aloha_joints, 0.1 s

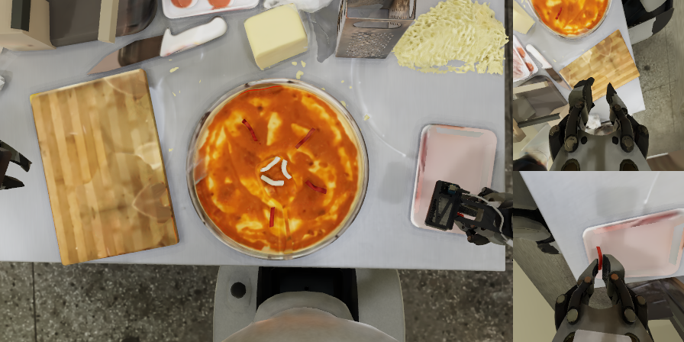R joints 81 -21 -104 -134 -16 -23 35, 224 -249 62, -2 37 -93, 94 -30 -14, 7. L joints 97 59 -65 -93 83 -37 76, 300 409 282, -15 -41 -90, -94 34 0, 20. Camera 302 11 833, -1 11 -99, 0 -99 -11
[1.699, 1.037, -1.132, -1.628, 1.446, -0.651, 1.329, 0.17, 1.421, -0.363, -1.808, -2.334, -0.271, -0.408, 0.616, 0.05]

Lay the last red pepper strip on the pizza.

[1.699, 1.037, -1.132, -1.628, 1.446, -0.651, 1.329, 0.17, 1.221, -0.349, -1.537, -2.363, -0.221, -0.344, 0.702, 0.00]
